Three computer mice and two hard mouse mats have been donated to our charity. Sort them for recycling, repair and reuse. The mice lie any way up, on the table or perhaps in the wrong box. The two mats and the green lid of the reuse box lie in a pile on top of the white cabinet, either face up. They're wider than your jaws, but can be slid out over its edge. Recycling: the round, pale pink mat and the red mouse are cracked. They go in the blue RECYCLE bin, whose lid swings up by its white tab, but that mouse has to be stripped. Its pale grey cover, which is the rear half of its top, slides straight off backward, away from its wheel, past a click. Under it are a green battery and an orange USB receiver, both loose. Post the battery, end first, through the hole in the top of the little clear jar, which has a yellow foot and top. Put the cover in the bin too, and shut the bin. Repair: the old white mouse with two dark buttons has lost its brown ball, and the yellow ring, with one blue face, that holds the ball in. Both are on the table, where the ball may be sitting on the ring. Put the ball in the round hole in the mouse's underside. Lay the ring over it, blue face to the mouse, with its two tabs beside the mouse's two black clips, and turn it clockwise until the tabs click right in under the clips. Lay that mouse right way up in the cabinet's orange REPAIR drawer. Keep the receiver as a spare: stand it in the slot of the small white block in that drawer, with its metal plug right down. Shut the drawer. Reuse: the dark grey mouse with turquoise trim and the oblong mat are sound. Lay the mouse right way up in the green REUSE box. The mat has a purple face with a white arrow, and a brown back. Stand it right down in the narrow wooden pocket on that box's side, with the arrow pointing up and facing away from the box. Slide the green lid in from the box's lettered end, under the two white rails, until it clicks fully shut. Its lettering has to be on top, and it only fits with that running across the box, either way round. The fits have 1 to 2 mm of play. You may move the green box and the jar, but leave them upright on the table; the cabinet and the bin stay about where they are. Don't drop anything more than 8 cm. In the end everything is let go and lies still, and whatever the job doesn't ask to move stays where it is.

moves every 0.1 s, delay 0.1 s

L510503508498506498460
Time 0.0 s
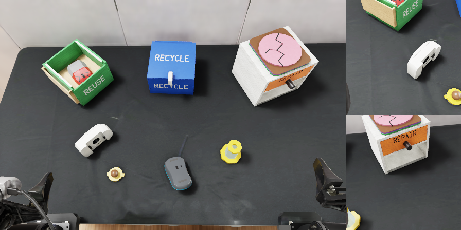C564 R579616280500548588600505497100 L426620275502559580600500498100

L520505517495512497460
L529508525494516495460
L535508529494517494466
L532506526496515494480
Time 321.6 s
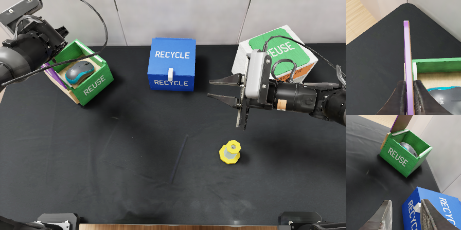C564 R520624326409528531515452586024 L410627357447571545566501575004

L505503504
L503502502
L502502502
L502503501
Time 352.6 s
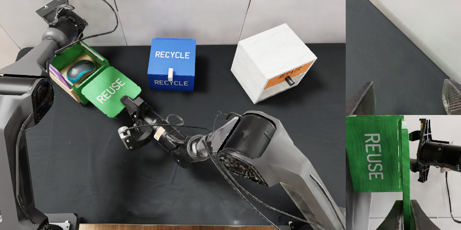C564 R462654337427500568500400499004 L407658393452577542566501575056

R492503508
R492508508498499499496
R492511507497499498496
R492514506496499498496
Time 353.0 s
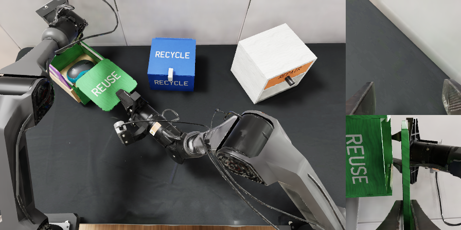C564 R459650340427494568504400496004 L407658393452577542566501575056

R492518505495499497496
R494520504494499496496
R496523502494499495496
R497526501494499495496
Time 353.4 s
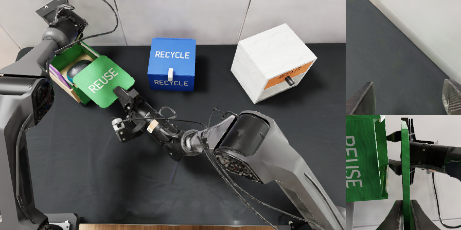C564 R458649341427492568506400495004 L407658393452577542566501575056

R497526500494499495496
R497523500495499495496
R497518500495499495496
R497516500496499496496
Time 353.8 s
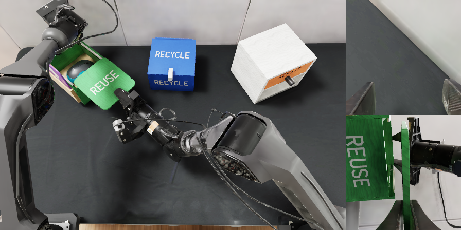C564 R458652341427493568506400497004 L407658393452577542566501575056

R497516500496499496496
R497515500496499496496
R498515500496499496496
R499514500496499496496
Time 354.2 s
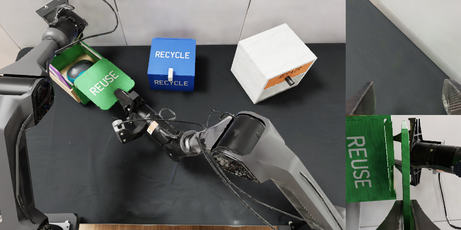C564 R457652341427494568506400497004 L407658393452577542566501575056

R499513500496499496496
R499511500496500496496
R499511500496500496496
R499511500496500496496
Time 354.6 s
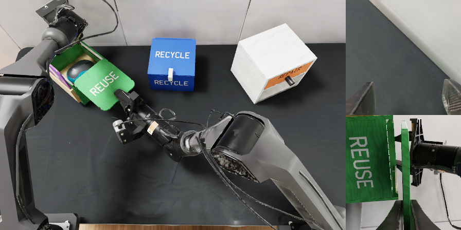C564 R457653341427494568506400497004 L407658393452577542566501575056

R499511501496500496496
R499509501497500496496
R500506500498500498496
R500503500
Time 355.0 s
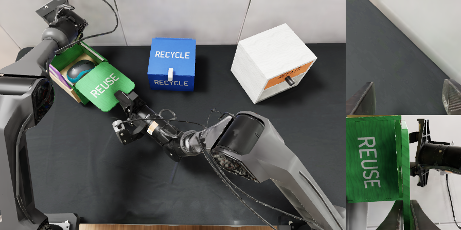C564 R457655341426498568503400500004 L407658393452577542566501575056

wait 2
R500502500500500499496
R499503501
R499503501500500497496
R499503501500500497496
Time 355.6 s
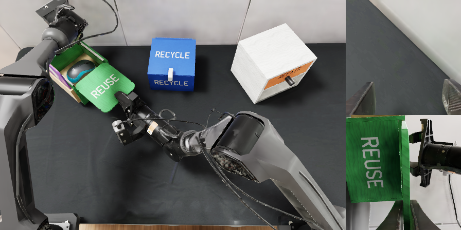C564 R457656341426499567502400500004 L407658393452577542566501575056

R498502502
R496501503
R495500504
R495501505
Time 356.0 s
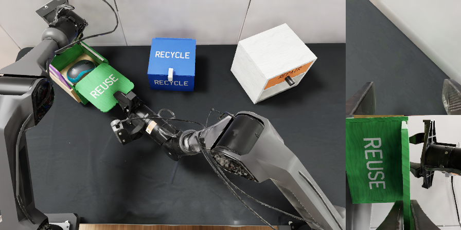C564 R456656342426500567500400501004 L407658393452577542566501575056

R496501505502500498496
R496501504502500498496
R494501505
R492500507
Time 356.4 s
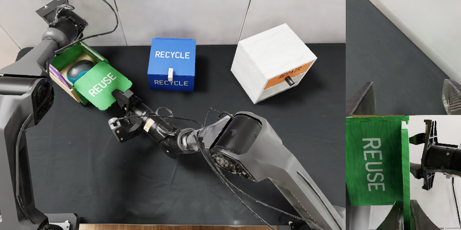C564 R454656344426500567500400500004 L407658393452577542566501575056

R491500509
R491500508
R492500508
R495500505
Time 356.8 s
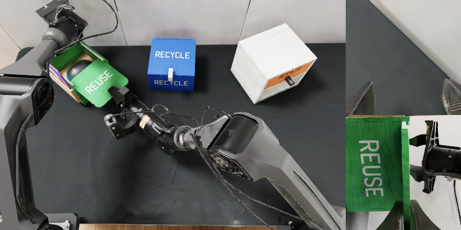C564 R451656346426500567500400500004 L407658393452577541566501575056

R496500504
R495500505
R494499506
R494499506
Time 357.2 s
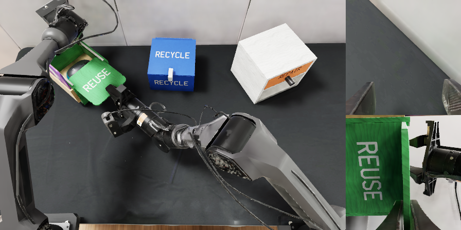C564 R449656348426500567499400500004 L407658393452577541566501575056

R497500503
R499500502
hold
hold
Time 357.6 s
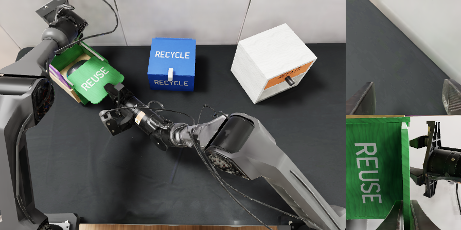C564 R448656349426501567499400500004 L407658393452577541566501575056

hold
R500500500501500500522
R500500500501500500522
R500500500501500500515
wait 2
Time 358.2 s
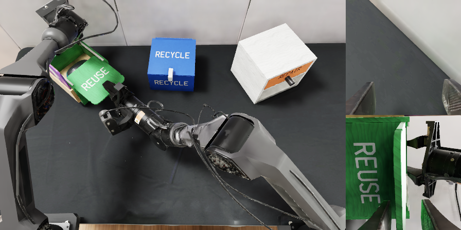C564 R448656349426500567499400499025 L407658393452577541566501575056

hold
hold
hold
hold
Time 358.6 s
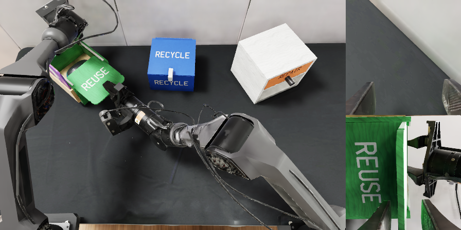C564 R448656349426500567499400499025 L407658393452577541566501575056

R506500494
R510501490
R513502488
R512498489
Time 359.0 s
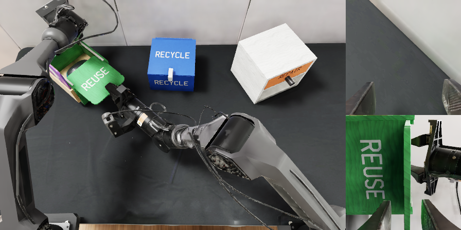C564 R450658347426501568498400499025 L407658393452577541566501575056

R509494491
R508494492
R507494492
R507495492
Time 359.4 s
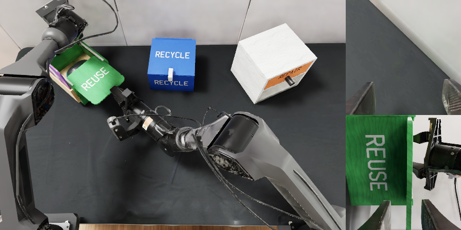C564 R454658345427500568498400498025 L407658393452577541566501575056

R506496492
R505495492
R503495494
R501495495
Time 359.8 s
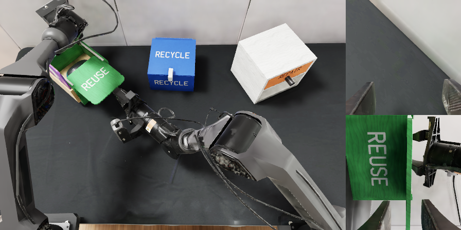C564 R456658344427500568498400498025 L407658393452577541566501575056

R499495496
R499496496
R499496497
R499496497
R499497497
R499498497
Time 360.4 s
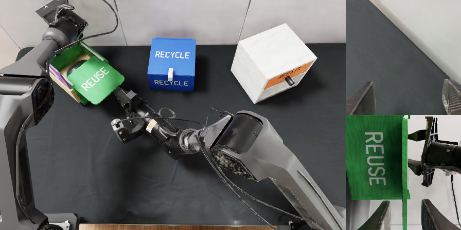C564 R456657343427500568499400498025 L407658393452577541566501575056

hold
hold
hold
hold
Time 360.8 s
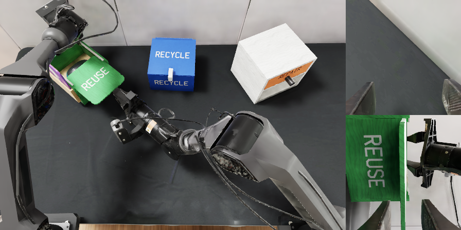C564 R456656343426500568499400499025 L407658393452577541566501575056

R501501500494500504481
R502501500489500508481
R503501499484499512492
R504502499481499514500
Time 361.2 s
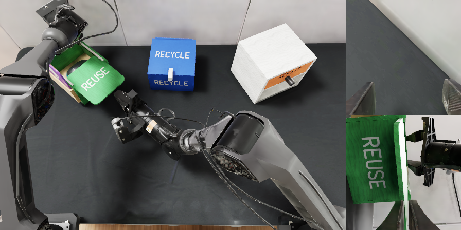C564 R456656342426500568505400505004 L407658393452577541566501575056

R504503500479499514500
R504504500479500514500
R504504500479500514500
R504505501478500513500
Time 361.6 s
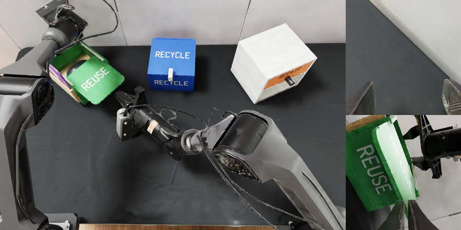C564 R458655342426502568524408529003 L407658393452577541566501575056

R505506501478500513500
R505506501478500514500
R505506501478500514500
R505506501478500513500
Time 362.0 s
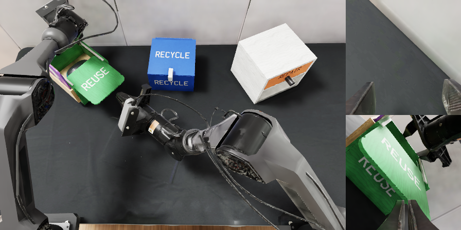C564 R458655341426505567538421547003 L407658393452577541566501575056

R505505501479500513500
R504505501479501513500
R504505501479501513500
R504506501478501513500
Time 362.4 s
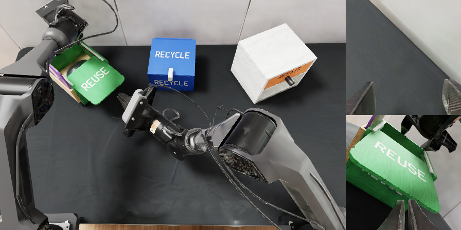C564 R460655341426508567551441563003 L407658393452577541566501575056

R504506502478501513500
R503506503479501513500
R503506503479502513500
R502505503479502513500
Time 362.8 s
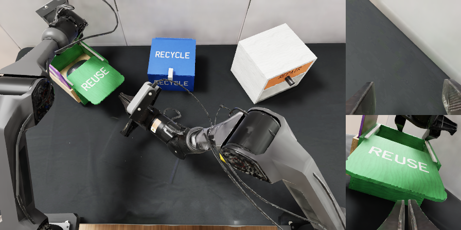C564 R460656341426511566560467573003 L407658393452577541566501575056

R500505505479502513500
R498505508480502513500
R498504508486502508500
R498502506493501504500
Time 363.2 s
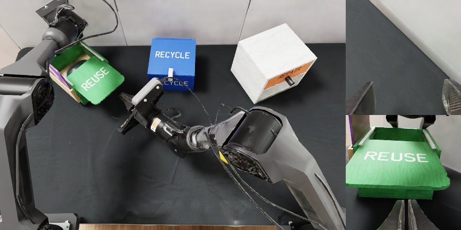C564 R460656343426514566566498575003 L407658393452577541566501575056

R499503504
R499503503
R499503503
R500503503
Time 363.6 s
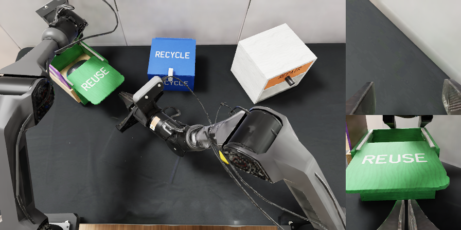C564 R460656343426515566566500575003 L407658393452577541566501575056

R500503503
R500504502
R500503501
R500503500
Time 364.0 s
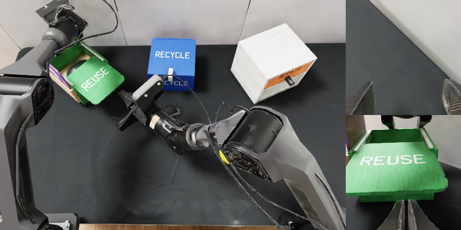C564 R460656344426515566567500575003 L407658393452577541566501575056

R500502499
hold
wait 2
R494502504
R489503507500499499500
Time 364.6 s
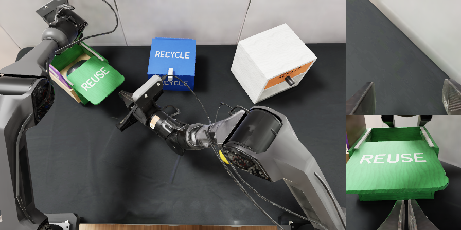C564 R460657344426515566566500575003 L407658393452577541566501575056

R485502511
R484500512
R482499516
R479498520
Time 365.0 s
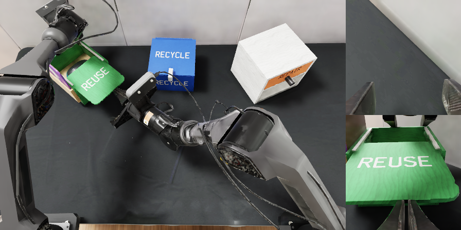C564 R455658347426516565566499575003 L407658393452577541566501575056

R475498523
R474498524
R475499523 L503501498
R477500522 L504502497
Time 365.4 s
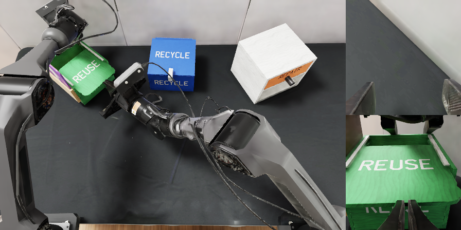C564 R446657355425515565565499576003 L407658393452577541566501575056

R486501515 L503502497
R489501512 L505503495
R490500512 L507504493
R493499509 L507504493
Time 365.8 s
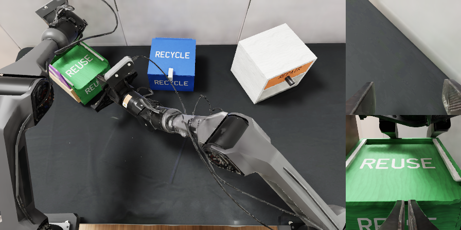C564 R439657360425516564565498576003 L406658393452576543566500575056

R493499509 L509505493
R493499509 L511507493
R493499509 L512507492
R495499507 L512508492
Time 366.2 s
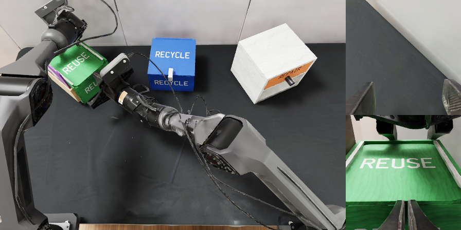C564 R437657362425516564565498576003 L406657393451575544566500575056

R495499506 L513509493497500498500
R495499507 L514511494497501498500
R495499507 L514512493496501498500
R494499507 L514512493496500498500
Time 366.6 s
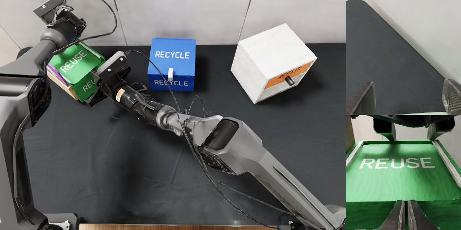C564 R435657364425516564565498576003 L406656393450575544566499575056

R496499506 L513513493496500498500
R498499504 L512513493496500498500
R500499503 L511514493496500498500
R500499502 L511514493496500498500
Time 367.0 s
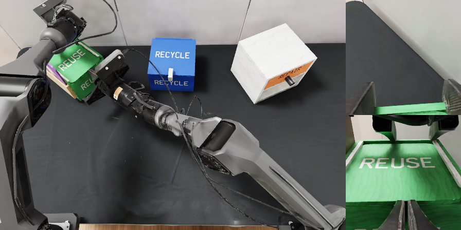C564 R434657365425517564565498576003 L406655393450574545566499575056

R500499502 L511515493496500498500
R501499502 L511515493496500498500
R501499502 L511515493496500498500
R501499502 L511515493496500498500
R501499502 L511515493496500498500
R501499502 L511515493496500498500
R501499502 L511515493496500498500
R501499502 L511515493496500498500
R501499502 L511515493496500498500
R501499502 L511515493496500498500
R510495494499501502537 L507508497496500498500
